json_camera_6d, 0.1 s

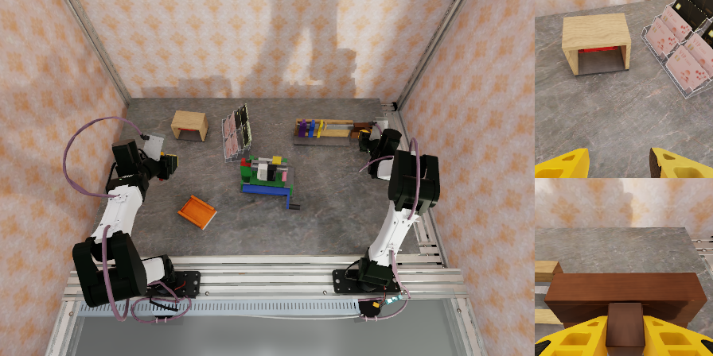R 378 -171 1100, -3 -64 77, 100 -1 3, 20. L -322 -68 935, 22 -40 89, 96 23 -13, 37. Camera 953, 1 -49 -87
{"right": {"position": [0.378, -0.171, 1.100], "rotation": [0.008, -0.766, -0.643, 1.000, -0.012, 0.026], "gripper": 0.020}, "left": {"position": [-0.322, -0.068, 0.935], "rotation": [0.149, -0.887, -0.436, 0.965, 0.227, -0.131], "gripper": 0.037}}

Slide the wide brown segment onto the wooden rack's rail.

{"right": {"position": [0.374, -0.171, 1.099], "rotation": [0.012, -0.770, -0.638, 1.000, -0.005, 0.025], "gripper": 0.017}, "left": {"position": [-0.322, -0.068, 0.935], "rotation": [0.150, -0.887, -0.436, 0.965, 0.227, -0.131], "gripper": 0.038}}
